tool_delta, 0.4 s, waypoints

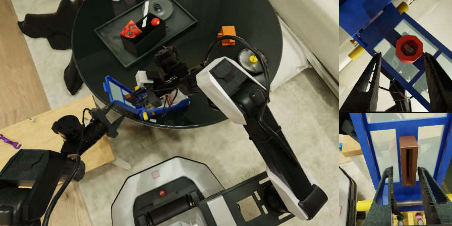R -118 641 279, -88 37 -29, -28 7 96, 26. L -165 636 243, 58 28 76, -44 -68 58, 48. Camera 742, 0 94 34, 100 0 0

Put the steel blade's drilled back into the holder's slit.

R500502486499500500501 L500509484497500502501
